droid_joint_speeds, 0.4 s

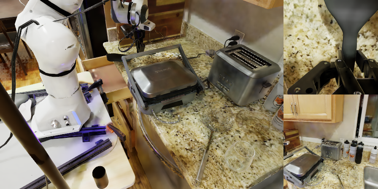R joints 18 37 20 -115 -24 148 61, 456 370 66, -3 -2 -100, 11 99 -2, 24. Camera 38 -569 664, 31 67 -68, 91 -42 0

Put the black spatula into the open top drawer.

[0.08, -0.03, 0.15, -0.11, -0.18, 0.01, -0.32, 1.00]
